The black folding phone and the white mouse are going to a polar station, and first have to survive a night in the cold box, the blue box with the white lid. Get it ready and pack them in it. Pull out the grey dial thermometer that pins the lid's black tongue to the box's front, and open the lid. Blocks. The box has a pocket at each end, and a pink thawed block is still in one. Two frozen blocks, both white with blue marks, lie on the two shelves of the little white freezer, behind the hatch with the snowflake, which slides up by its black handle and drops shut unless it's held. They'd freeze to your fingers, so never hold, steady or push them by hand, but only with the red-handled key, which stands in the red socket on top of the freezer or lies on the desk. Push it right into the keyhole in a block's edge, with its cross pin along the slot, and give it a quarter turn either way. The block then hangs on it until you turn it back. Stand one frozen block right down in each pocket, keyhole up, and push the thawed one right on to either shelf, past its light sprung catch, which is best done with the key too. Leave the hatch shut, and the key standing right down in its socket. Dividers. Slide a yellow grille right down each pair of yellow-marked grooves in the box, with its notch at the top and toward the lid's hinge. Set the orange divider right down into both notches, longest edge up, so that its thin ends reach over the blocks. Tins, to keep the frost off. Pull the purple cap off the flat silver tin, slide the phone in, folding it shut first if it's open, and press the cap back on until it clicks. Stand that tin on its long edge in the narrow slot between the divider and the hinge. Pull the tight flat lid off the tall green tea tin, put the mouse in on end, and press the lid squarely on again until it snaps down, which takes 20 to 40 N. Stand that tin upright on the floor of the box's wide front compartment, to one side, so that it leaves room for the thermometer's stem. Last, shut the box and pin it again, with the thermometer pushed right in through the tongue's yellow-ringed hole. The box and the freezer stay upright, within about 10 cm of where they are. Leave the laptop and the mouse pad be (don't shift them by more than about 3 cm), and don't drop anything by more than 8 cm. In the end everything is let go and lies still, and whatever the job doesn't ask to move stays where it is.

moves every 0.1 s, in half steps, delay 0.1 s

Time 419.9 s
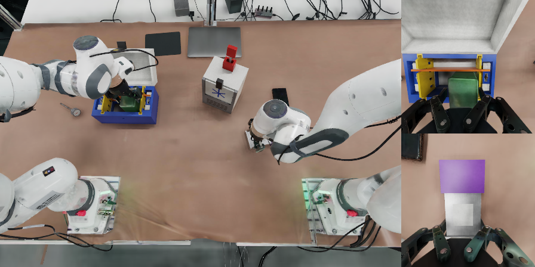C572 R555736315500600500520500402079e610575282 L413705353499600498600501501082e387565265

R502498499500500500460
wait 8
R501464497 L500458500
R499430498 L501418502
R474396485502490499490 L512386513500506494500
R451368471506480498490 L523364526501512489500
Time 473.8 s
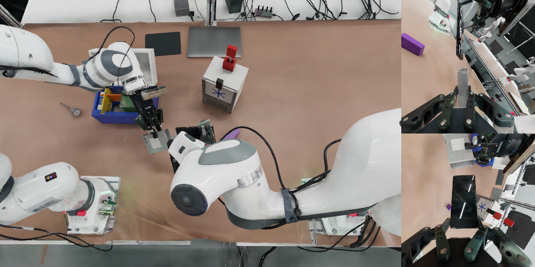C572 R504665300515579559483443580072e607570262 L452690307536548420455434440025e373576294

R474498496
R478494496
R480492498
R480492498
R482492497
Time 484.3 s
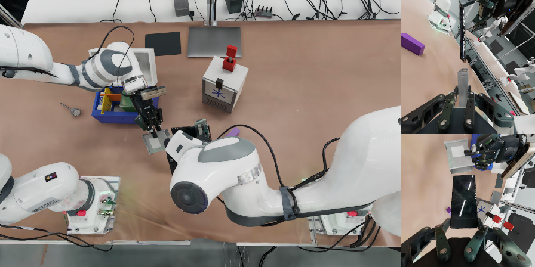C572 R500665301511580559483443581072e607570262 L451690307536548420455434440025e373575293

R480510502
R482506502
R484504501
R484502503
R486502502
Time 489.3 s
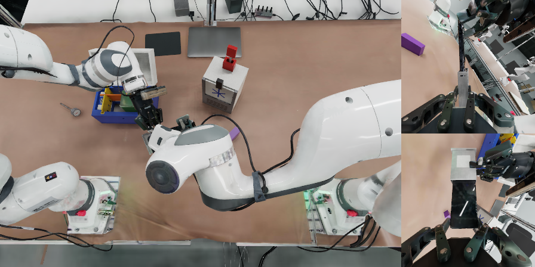C572 R489669305512583554467452581072e597578271 L451690307536548420455434440025e373575293

R506500492
R505500494
R505500496
R504500499
R504500499
R504500499
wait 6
R487510500
R471522501
R454532500
R437542501
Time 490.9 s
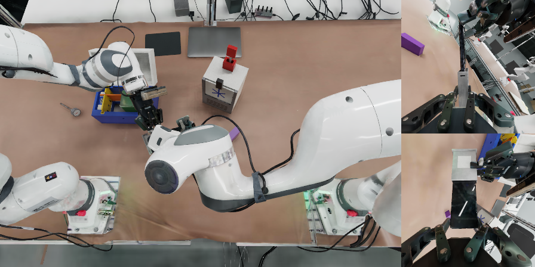C572 R489669304513584553468453582072e596578272 L452690307536548420455434440025e373575293

R425552502
R418558505 L499498504
R420558504 L499498504
R426552504 L499498504
R434546504 L502498506
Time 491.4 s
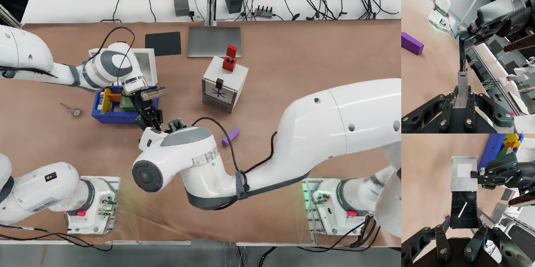C572 R481675304513585552467455583072e588584274 L451690306536548420455433440025e373575293

R448534501 L501498504
R454530502505500503490 L501498504
R459526502507500502490 L501498504
R459526502507500502490 L501498504
R459526502507500502490 L501498504
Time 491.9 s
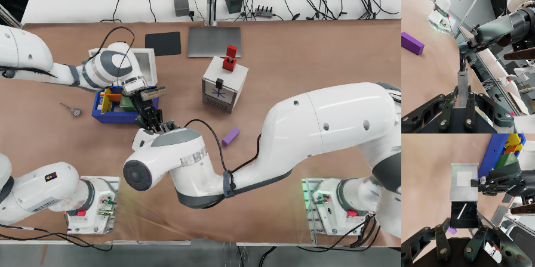C572 R476678304513585551467455583072e583590275 L451690306536548420455433440025e373575293

R459528502507500502490
R459528504507500502490
R463528503507500502490
R470524503507498502490
R473520502507498502490
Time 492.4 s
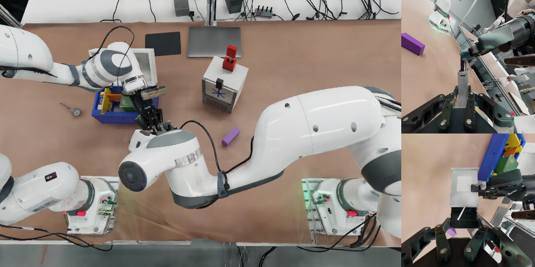C572 R473680304513585551468455583072e580592275 L452690307536548420455434440025e373575293

R478518503506498500490
R478518503506500500490
R478518503506500500490
R480516502
R485512500
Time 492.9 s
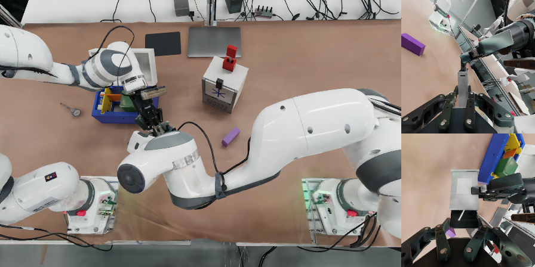C572 R471681304513584553467453582072e579594275 L452690307536548420455434440025e373575293

R494506500
hold
hold
R502498499499500503514
R502498499499500503513
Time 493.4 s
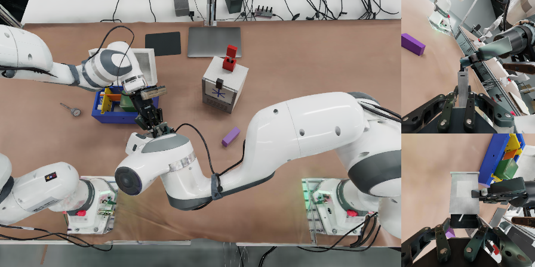C572 R469683305513583554467453582072e577596275 L452690307536548420455434440025e373575293

R502498499499500503513
R502498499499500503508
hold
R503498503
R505498503
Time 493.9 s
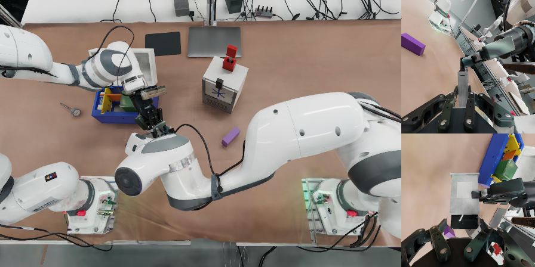C572 R469683304513583554467452582085e577596275 L452690307536548420455434440025e373575293

R506498505
R508498504
R507498502
R506498500
R506498498
R506498498
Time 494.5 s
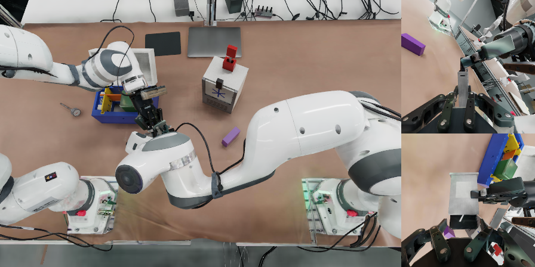C572 R469683305512584553468453582085e577596275 L452690307536548420455434440025e373575293

R503498497
hold
hold
hold
hold
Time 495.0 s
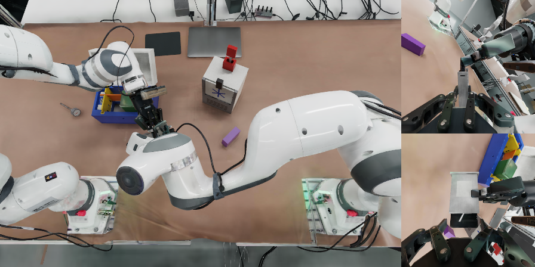C572 R469682305512583554467452582085e578595275 L451690307536548420455434440025e373575293

hold
R496484489
R495468478
R492452469
R493440463
R516430464496500495500
R538428467489496491500
R538444480491496490500
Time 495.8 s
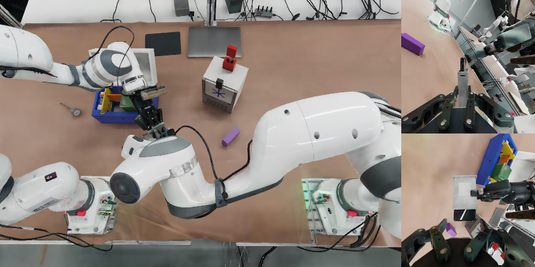C572 R469674299511584552468453582085e580592273 L451690307536548420455434440025e373575293

R559466501486492488500 L500502521508494498490
R578488516483490486500 L500502540515488495490
R596500525479488486500 L502504560524482495490
R576502523484490490500 L500502554520482496490
R580504521486486494500 L497500557522480497490
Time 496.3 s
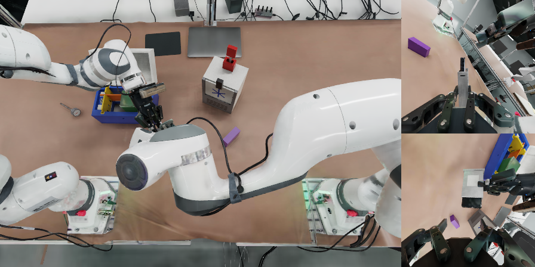C572 R480669299515589544463464586085e588585274 L452690311540551424456438435025e373574292

R582508514486482494500 L500500561522478497490
R590512514484480495500 L500500569526476496490
R575506512488484495500 L498500555520482498490
R574512517487482498500 L499498557520480498490
R574520517485480500500 L503494564523478499490
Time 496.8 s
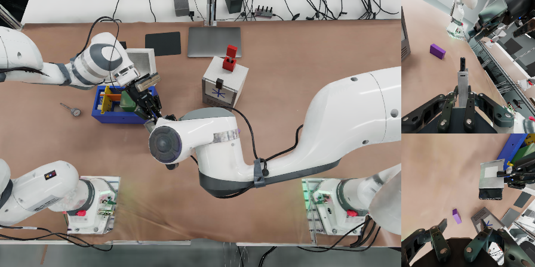C572 R494672303514592535455474586085e600577274 L452689322549559436462448424025e374571286

R579530519484476501500 L505492576527476498490
R564520516490480501500 L502492560521480500490
R562524517488480502500 L501488563522480497490
R557530514486480502500 L500486569522480497490
R560538517483478505500 L502486581526476496490
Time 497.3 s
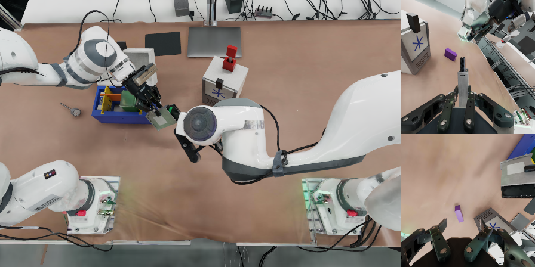C572 R507680307511596527447483583085e610571271 L454688332557565449470459414025e377569281

R545526516487482504500 L500488567520480498490
R544530520487482504500 L500486569522480495490
R543534518485480505500 L502484573524480495490
R546544521481478508500 L502482581525476494490
R535530518487482506500 L499486565520480496490
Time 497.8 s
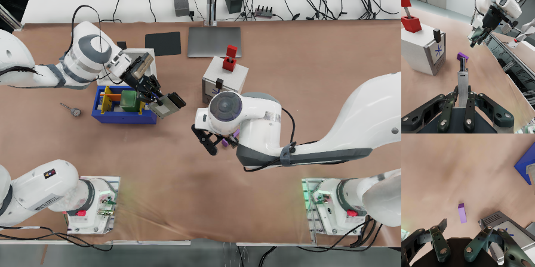C572 R517690311507599516440491579085e615569269 L455685343564568464478471407025e378568278

R534534523487484506500 L498486568520480496490
R534538521485482507500 L497486572522480497490
R534544521483480507500 L500484580526478496490
R525536520485482507500 L498484568522480497490
R510536514489486505500 L496484560518482498490
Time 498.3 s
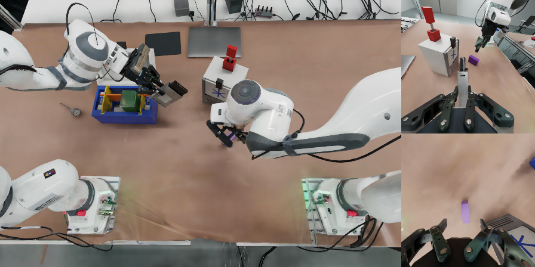C572 R528700315503600506434497575085e617569271 L457683354569569479487484402025e379567276

R495536506493490504500 L494486554516484499490
R483540499493490504500 L493488552516484499490
R479540498493490504500 L494490548515484500490
R477538501493488504500 L495490544513486500490
R476534505495488504500 L493490538511488501490
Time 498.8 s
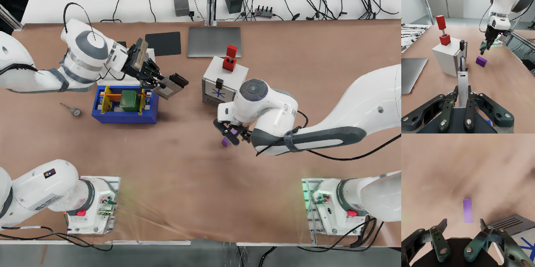C572 R532706316501600502433499575085e618569273 L457681361571569490493493400025e380567275

R475530506497488503500 L492490536511490501490
R475528508498488501500 L492490536511490501490
R477528507498488501500 L494490535508488500490
R475528508499488503500 L494490535508488500490
R473522506499490503500 L495490531508490500490
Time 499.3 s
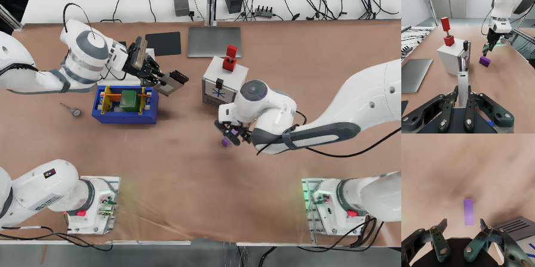C572 R533710317501600500433500574085e617571277 L457681364572570494496496400025e381567275

R472516504501490502500 L494492527506492500490
R474512504501490502500 L493492523504492501490
R472508504501490502500 L492492521504492501490
R474506504501490502500 L492492521504492501490
R474508504500490500500 L492492521504492501490
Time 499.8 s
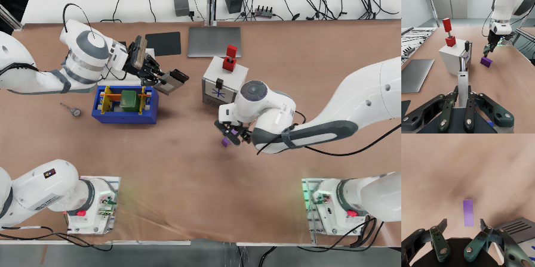C572 R532712317500600500432500573085e616572279 L458680365572569497497498400025e381567274

R476506503500492500500 L493494517504494501490
R478506505 L495496512
R485504505 L498498507
R493500504 L499498503
hold
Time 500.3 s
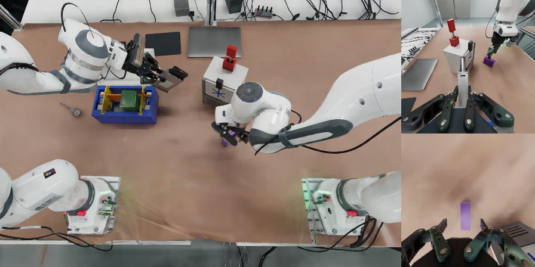C572 R529713317500600500429500571085e615573281 L457680368572570500501500400025e381567274

R504496501
R506496500
R506496498
R506496498
R504496499
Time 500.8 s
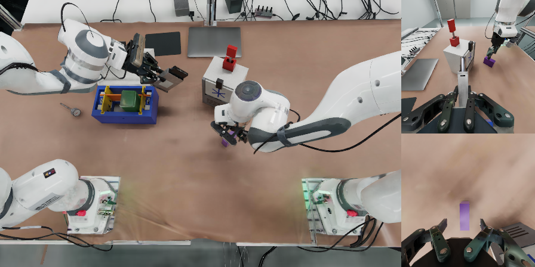C572 R529713317500600500429500571085e615573282 L457679368572570500501500400025e381567274

R504494499
R504494499
R504494499
R504516501502500499474
R504534501502500499474
R504536499500500500475
R501546496499502503490
